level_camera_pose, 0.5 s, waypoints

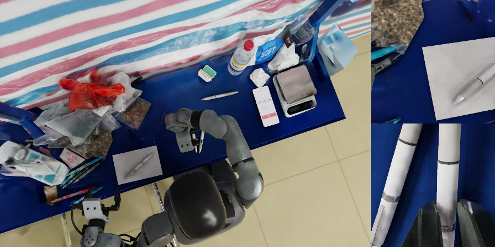R 25 1155 101, 37 92 -13, -92 35 -16, 11. L -261 998 -104, 2 58 81, 100 -6 1, 82. Camera 1182, 0 99 11, 100 0 0
R506789275537592487408535484011 L435750224502558581600494501082

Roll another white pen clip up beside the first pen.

R505789275537592490408535480007
